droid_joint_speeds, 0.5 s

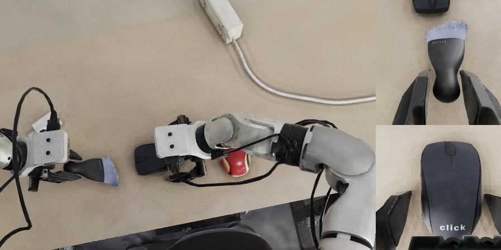R joints -75 -38 82 4 52 24 28, 257 49 12, -5 63 -78, 100 7 -1, 74. L joints -61 79 -74 27 -45 -20 -79, 249 208 54, -9 -65 -75, -100 7 6, 28. Camera 73 33 934, 25 -3 -97, -11 -99 0

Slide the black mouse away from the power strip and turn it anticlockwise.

[-0.66, 0.74, 0.16, 0.37, 0.22, 1.09, 0.01, 0.08, 0.12, 0.15, -0.01, -0.12, -0.05, -0.11, 0.10, 1.00]
